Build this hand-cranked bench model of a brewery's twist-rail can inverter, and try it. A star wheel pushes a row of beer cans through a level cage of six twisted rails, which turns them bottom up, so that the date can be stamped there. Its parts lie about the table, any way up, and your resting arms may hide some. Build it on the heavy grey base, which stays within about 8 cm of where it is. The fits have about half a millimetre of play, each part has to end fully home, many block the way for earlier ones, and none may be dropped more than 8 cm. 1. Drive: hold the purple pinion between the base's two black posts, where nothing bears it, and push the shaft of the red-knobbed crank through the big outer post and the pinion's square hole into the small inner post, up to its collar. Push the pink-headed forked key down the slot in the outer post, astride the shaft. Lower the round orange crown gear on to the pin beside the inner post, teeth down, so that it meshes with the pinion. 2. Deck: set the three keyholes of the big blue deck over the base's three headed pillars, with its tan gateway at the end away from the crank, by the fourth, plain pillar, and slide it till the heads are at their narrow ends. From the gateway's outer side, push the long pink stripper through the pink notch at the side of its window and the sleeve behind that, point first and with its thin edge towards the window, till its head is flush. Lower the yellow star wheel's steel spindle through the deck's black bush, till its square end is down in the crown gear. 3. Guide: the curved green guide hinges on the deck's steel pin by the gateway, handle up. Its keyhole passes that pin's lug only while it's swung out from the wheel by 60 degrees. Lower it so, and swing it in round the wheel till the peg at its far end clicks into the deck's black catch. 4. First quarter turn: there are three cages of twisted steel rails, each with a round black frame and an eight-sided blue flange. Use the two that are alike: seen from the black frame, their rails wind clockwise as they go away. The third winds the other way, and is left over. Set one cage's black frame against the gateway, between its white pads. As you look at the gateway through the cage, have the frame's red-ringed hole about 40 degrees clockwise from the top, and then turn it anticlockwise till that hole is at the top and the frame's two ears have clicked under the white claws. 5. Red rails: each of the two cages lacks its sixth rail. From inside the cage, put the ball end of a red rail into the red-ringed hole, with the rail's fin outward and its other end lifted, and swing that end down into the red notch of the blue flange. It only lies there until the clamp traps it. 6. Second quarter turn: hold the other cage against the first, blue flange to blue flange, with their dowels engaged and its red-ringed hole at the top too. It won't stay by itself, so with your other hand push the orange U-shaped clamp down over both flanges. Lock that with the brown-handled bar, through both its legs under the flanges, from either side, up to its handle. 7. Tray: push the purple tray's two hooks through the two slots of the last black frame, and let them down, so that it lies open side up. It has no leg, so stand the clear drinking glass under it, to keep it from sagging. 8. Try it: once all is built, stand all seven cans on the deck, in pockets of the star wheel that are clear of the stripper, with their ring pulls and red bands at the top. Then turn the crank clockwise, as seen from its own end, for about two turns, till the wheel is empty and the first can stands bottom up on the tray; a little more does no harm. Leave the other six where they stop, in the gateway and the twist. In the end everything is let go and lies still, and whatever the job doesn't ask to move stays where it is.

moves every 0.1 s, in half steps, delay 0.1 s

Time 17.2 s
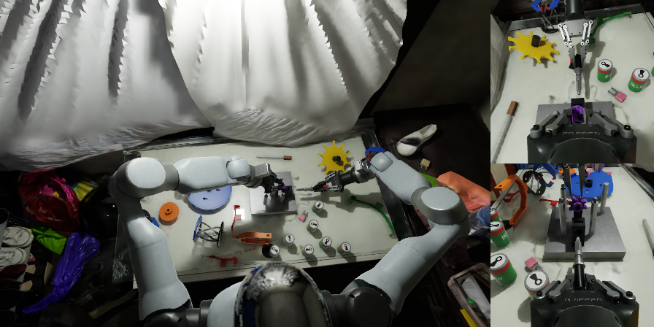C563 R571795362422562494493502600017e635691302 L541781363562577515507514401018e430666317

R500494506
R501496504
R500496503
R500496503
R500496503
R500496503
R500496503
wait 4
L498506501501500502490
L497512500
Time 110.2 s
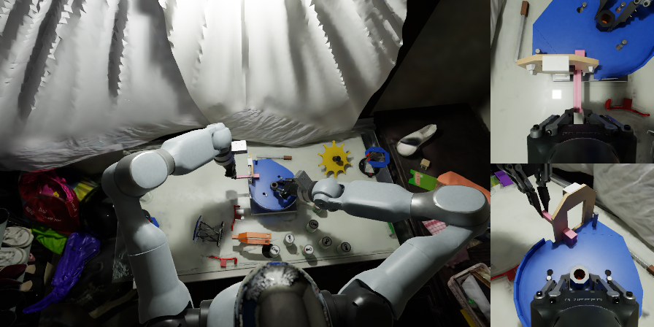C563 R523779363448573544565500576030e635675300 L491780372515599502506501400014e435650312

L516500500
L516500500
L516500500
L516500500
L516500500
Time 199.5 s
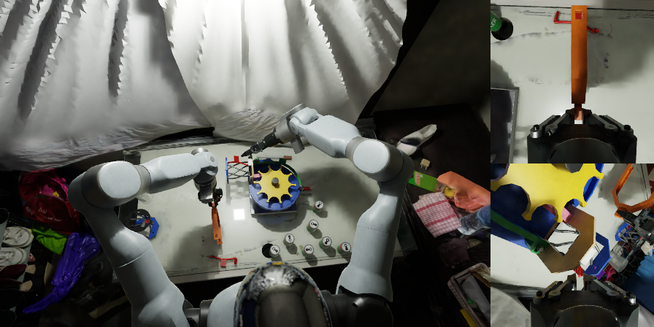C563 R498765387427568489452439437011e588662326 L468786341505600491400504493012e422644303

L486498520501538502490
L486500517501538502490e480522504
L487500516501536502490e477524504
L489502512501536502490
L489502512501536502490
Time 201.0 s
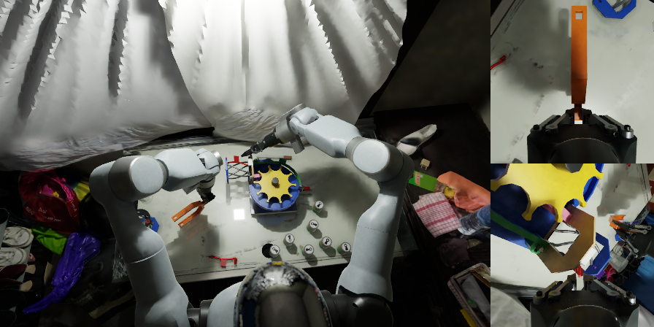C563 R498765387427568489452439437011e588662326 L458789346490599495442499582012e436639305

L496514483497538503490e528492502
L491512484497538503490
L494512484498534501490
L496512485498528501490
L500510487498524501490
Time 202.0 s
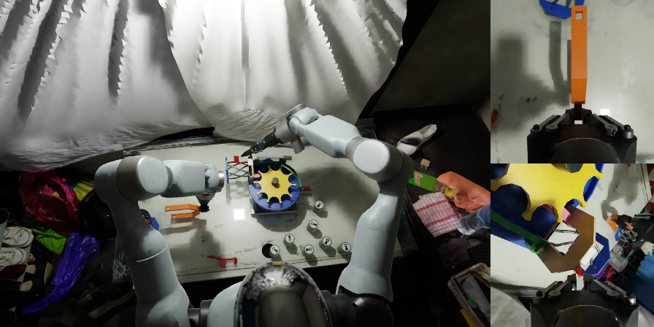C563 R498765387427568489452439437011e588662326 L454795340485599498492501600012e439639306

hold
hold
hold
L501508502
L501514502
L501516502
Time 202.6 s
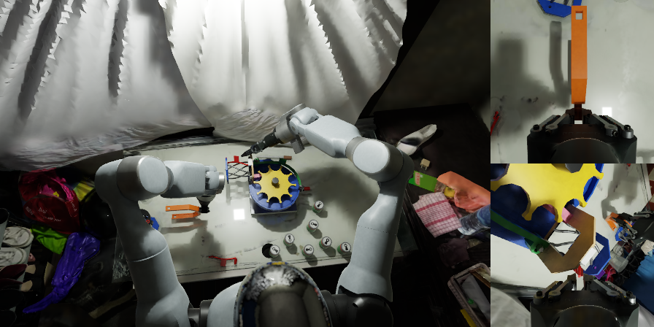C563 R498765387427568489452439437011e588662326 L455797339485599498495502600012e438640306

L501512504
L501508504e484516506
L501510504e481516505
L501512504
L501508504
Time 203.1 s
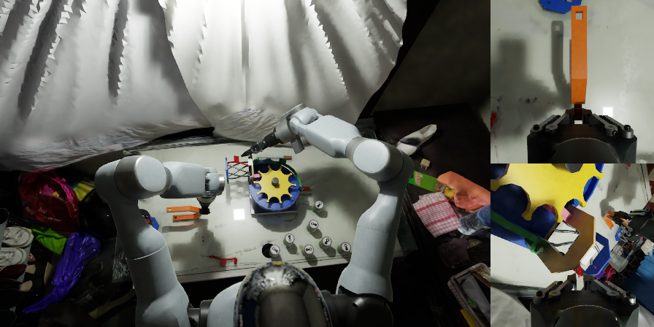C563 R498765387427568489452439437011e588662326 L455799339486599498495502600012e436643308

L500502503
hold
hold
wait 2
L500500503501500502514
L500500503501500502508
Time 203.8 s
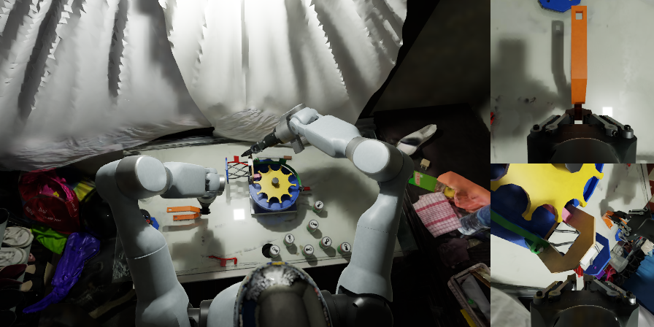C563 R498765387427568489452439437011e588662326 L455800340485599499495501600012e436644308

L502500499500500500506
hold
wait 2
L506472498
L513444497
L519456473502506493500
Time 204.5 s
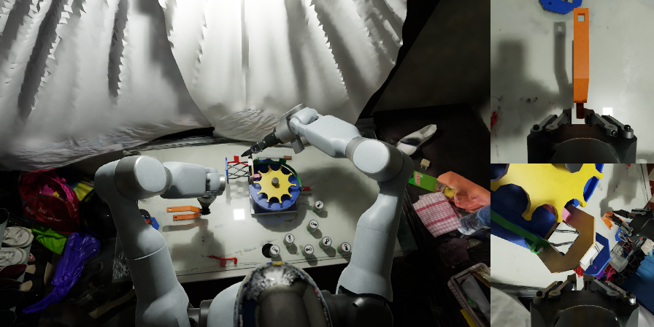C563 R498765387427568489452439437011e588662326 L456795339485599498494501600019e435642306

L522486442501512486500
L518500425496514485500
L516506429497514487500
L516512432500514487500
L516518423498514486500
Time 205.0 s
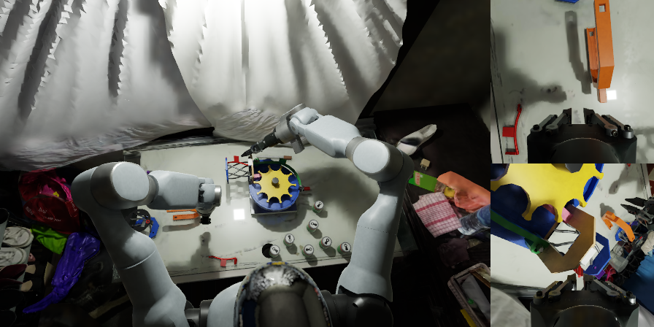C563 R498765387427568489452439437011e588662326 L461794327496600500505500600019e429637300

L512512446498510488500
L510512444498510488500
L515512440500512487500
L516516426497514487500
L512512446499510490500e471514493
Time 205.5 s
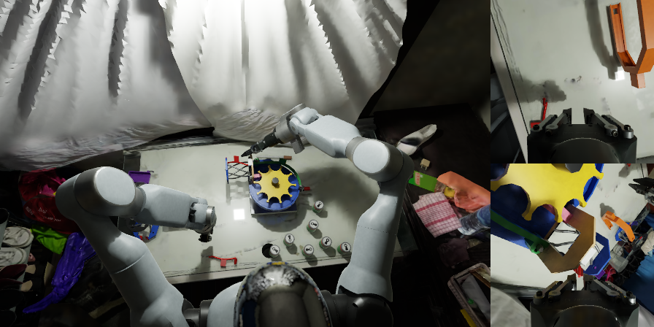C563 R498765387427568489452439437011e588662326 L465797312508600500516499599019e422638298

L508510454498506491500e474514494
L509508458498508491500
L506508461499508493500
L506508466499506493500
L505506472499504496500
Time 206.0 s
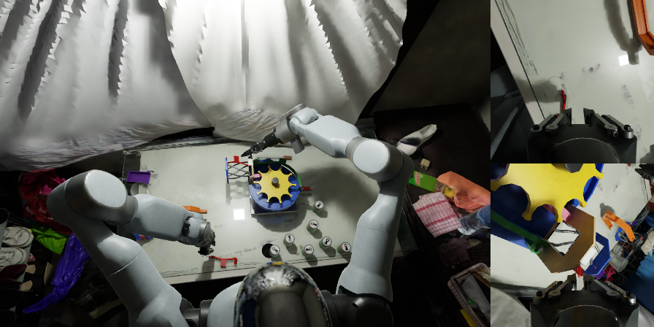C563 R498765387427568489452439437011e588662326 L468799302516599499523498597019e417641296

L503506479499502496500
L501504483
L501504486499502498500
L504504486500504497500
L503504485
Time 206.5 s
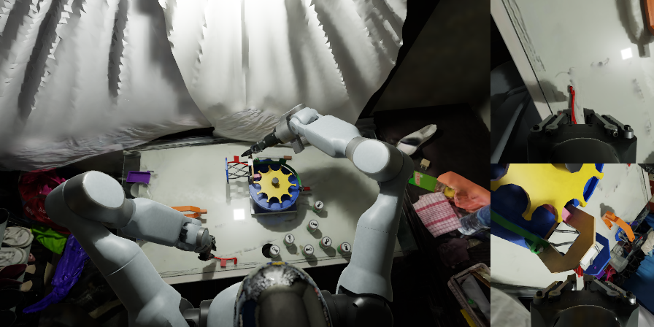C563 R498765387427568489452439437011e588662326 L469800297519598498526497596019e415642296

L500504484499502498500
L501502492
hold
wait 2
L502518499496502498500
L504532499493502498500
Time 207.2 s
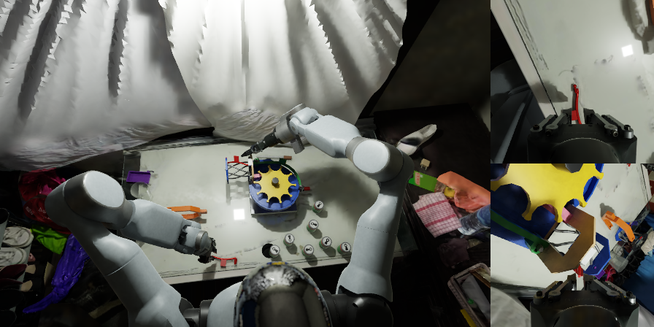C563 R498765387427568489452439437011e588662326 L470802295521598496527498596019e415644298

L502530506
L504524507
L504522505
L501518504
L501514504
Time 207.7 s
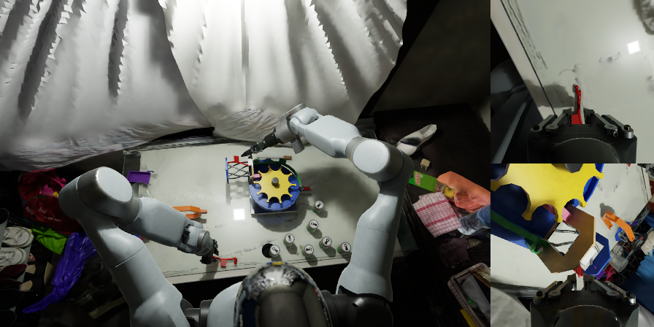C563 R498765387427568489452439437011e588662326 L471808295521598494528500596019e416650303

L501514504
L500514503
L500514503
L501512504
L500508506
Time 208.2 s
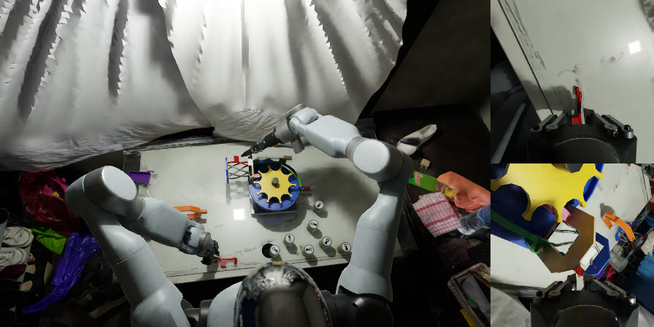C563 R498765387427568489452439437011e588662326 L472811294521598494527500596019e416653305

L500502506
L498500504500500500481
L498500504500500500481
L498500504500500500489
L498500504500500500495
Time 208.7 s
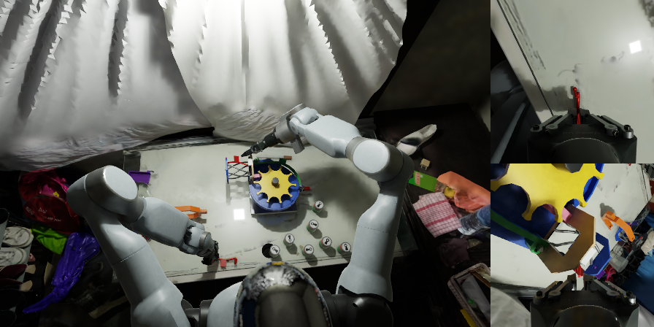C563 R498765387427568489452439437011e588662326 L472812294521598494527500596005e417654305

L498500504500500500495
L498500504501500502495
L498500504
L498500504
L498500504
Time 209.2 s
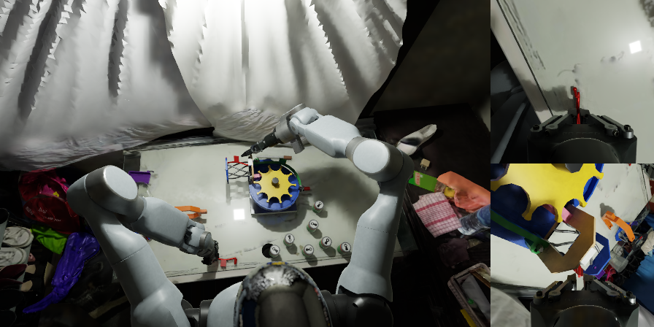C563 R498765387427568489452439437011e588662326 L472812294521598494528500596006e417654306

L498500504
L498500504
L498500504
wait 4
R489482478506506492524 L500472503
R480466457513512484524 L500444506
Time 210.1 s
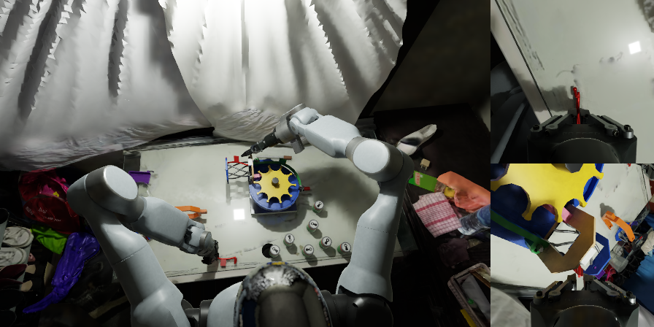C563 R499765387429570493449442437018e588658325 L471810296520598494527500596006e417651304

R474460444511508485517 L502440524496492498495
R478472446508506488500 L499450540493486498495
R484480453508508488500 L499454561496486498495
R487484466504504492500 L502470543499490498495
R486486468504504492500 L502472543496490498495
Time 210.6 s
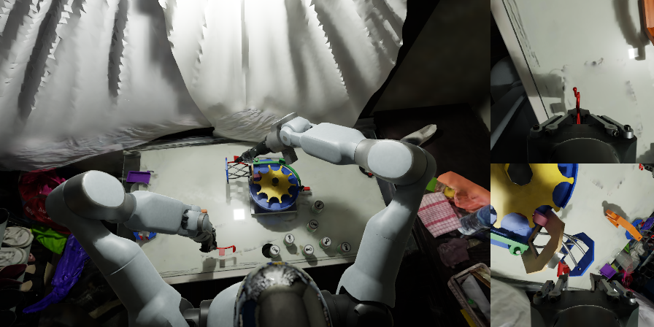C563 R494757377437577504438453437035e589645317 L470798304521598492519504598006e415641296

R487488469507508489500 L500464547492486499495
R481484459508506488500e500470479 L500456571496484498495
R486490468506504492500e508488488 L499470548499490498495
R484490469506504495500 L497472547497490500495
R487490469508508491500 L499464548493486501495
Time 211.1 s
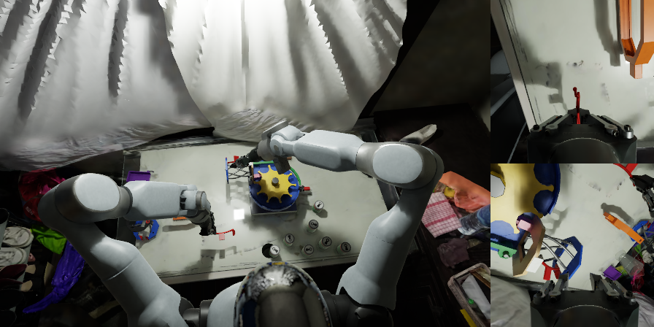C563 R492754371444582513430462439035e588638313 L470790315522597489508510599006e415638293

R481488459508506488500 L498456569496484501495
R486494468505504490500e500494494 L499470548499490498495
R487498469505504490500e506502500 L499472548499490498495
R484498466506508492500 L499464548493486498495
R480498457507506489500 L497456568494484500495
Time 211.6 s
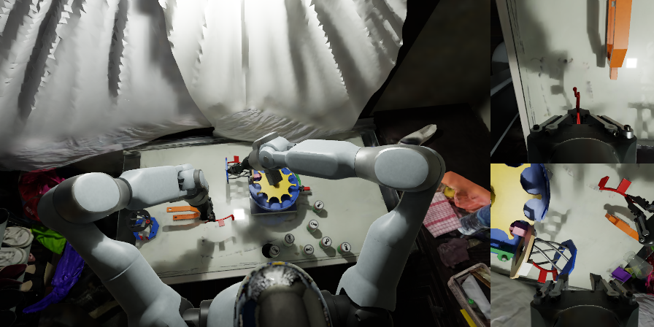C563 R489752364454586523422473443035e586634310 L470780328524596486495516599006e417635292

R487498469504504492500 L497470549497488500495
R487498472506504492500e498506507 L499472548497490500495
R488502471509508489500e495512512 L497466549493486501495
R478504456505506490500 L496460564496484501495
R484504466504504492500 L497472547497490500495
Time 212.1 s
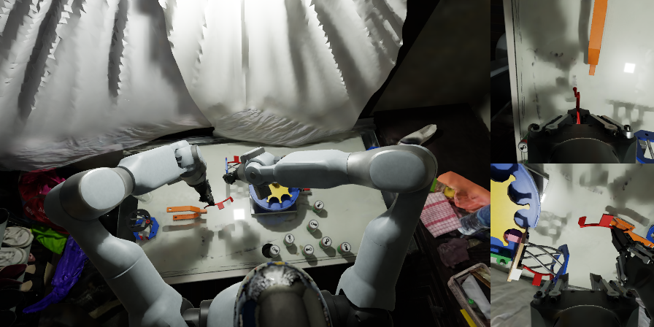C563 R486752357463588531417483447035e582633310 L469772339525595484483521596006e420635293

R488502476505504493500e493514514 L500478537497492500495
R492504481505504493500e500524521 L500480531497492500495
R488506473502502496500 L499480533499492498495e500506506
R490504479502502496500 L498484525497494500495
R494504484502502496500e499520517 L500488518497494500495
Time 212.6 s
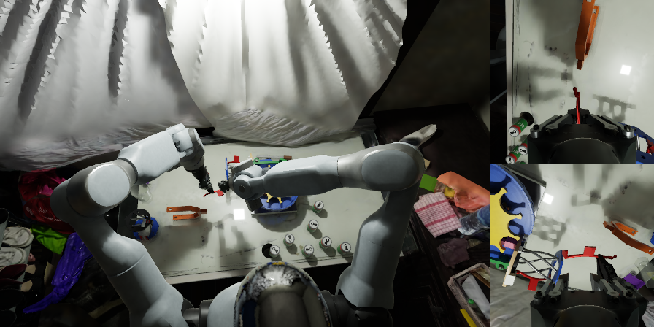C563 R484753351470588535414490450035e578635313 L468766349527595483475524594006e422635295

R497502490503502497500e509530524 L501490517
R492504488 L502492512499498498495
R494502490502500499500 L501494510497498500495
R496502493 L499496508497496500495
R497502490500500497500e507528520 L501496510
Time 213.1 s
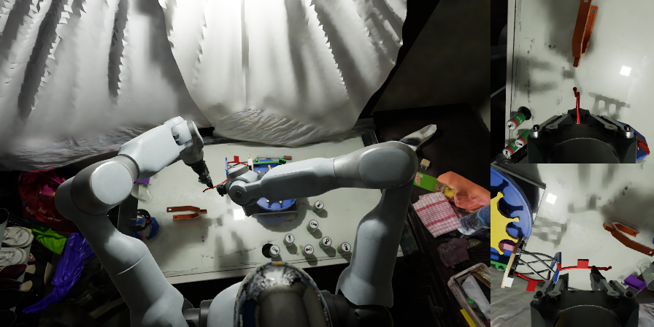C563 R483753350471588538413493451035e577638315 L468763352527595483473525593006e423636296

R498500491502502496500e511536525 L501494507
R495502491 L501498504
R496500495
hold
hold
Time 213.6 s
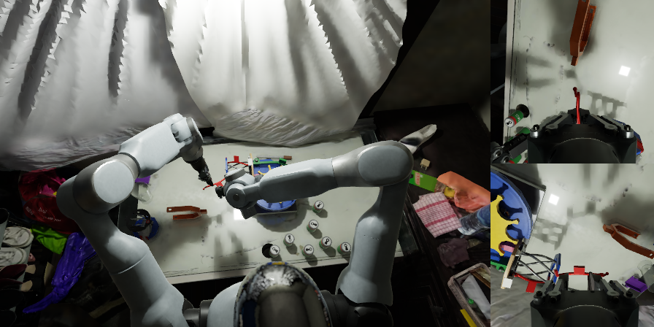C563 R483753349473588539412495452035e578642318 L468762354528595483472525593006e424636297

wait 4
R492514509494498500500
R487526516490498498500
R488524520492500496500
R492522515e501544526
R493520511e508550528
R493520504
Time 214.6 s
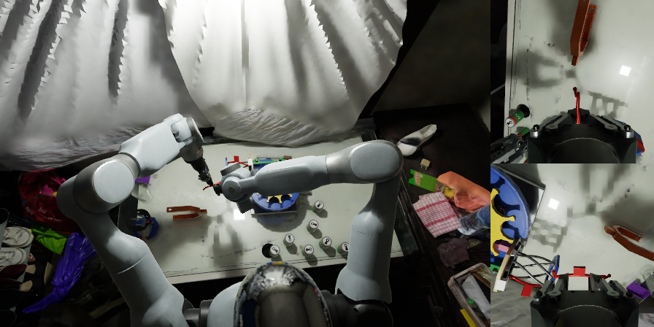C563 R480758352475591534413495451035e576648322 L468763354528595483472525593006e424636297

R494514505
R495512507e504530515
R497514505e509536516
R496508501
R497506503
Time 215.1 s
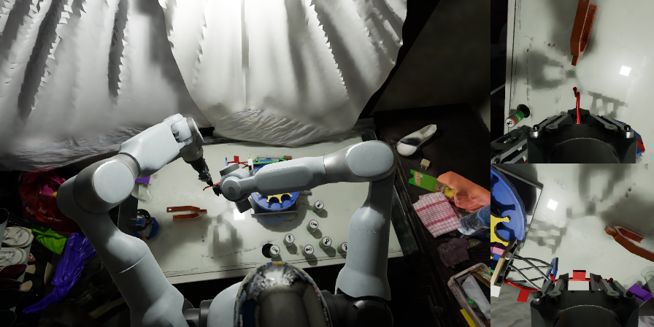C563 R479761353475591534413494451035e577656326 L468763353528595483472525593006e424636297

R497508505
R498508504e505524509
R498504501e506522508
R499502498498500501465
R498500501498500501465
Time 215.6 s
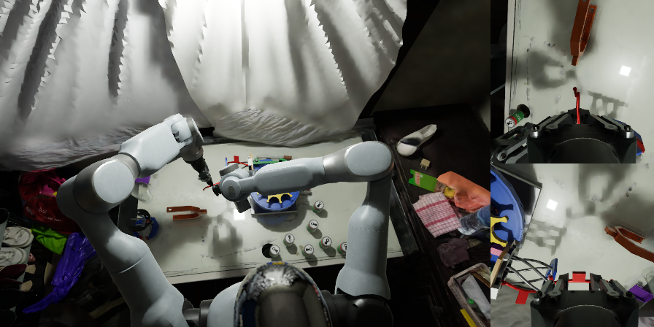C563 R479763353475591534413494451024e578659327 L468763353528595483472525593006e424636297

R501500502500500500477
R498500501500500500479
R498500501500500500479
R500500500500500500479
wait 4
L500498500500498500514
L500498500500498500508
L500500500500500500505
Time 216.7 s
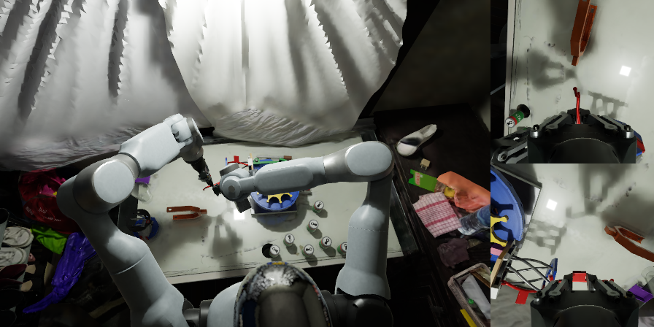C563 R479763353475591534413494451022e578659327 L468763353528595483472525593010e424636297

hold
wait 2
R521488485510498494490 L495476504
R543478467521494488490 L491454508
R542480460520492486490 L486454514
R543482461520494486490e506490495 L507456499499500496500
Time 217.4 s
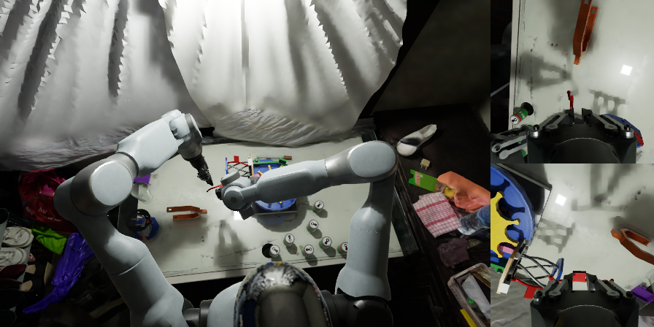C563 R485759349479588542414504449022e578655325 L468756354528594482472525593013e424634295

R547478463522494486490e503490495 L529450481495502491500
R538480455518494490490 L536450480497504490500
R547480466518494490490 L542458475495504488508
R556482474517494489490 L549462469494504487508
R564484477515496487490 L554460468496506485506
